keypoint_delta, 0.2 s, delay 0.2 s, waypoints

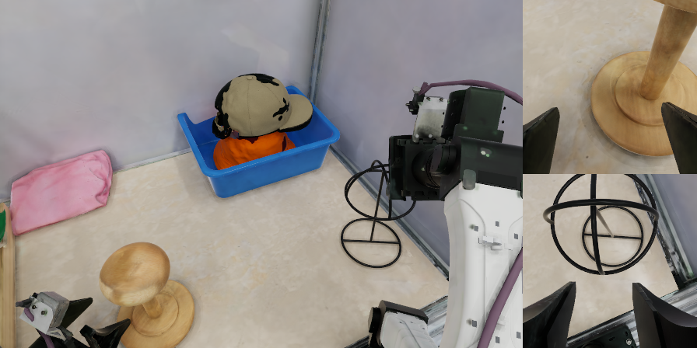R 255 456 433, -1 68 73, 100 0 1, 50. L -302 646 289, 44 13 89, 90 -4 -43, 90. Camera 736, 0 70 71, 100 1 0

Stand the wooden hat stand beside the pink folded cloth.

R499493497499498499489498505 L511498500525499464543493496
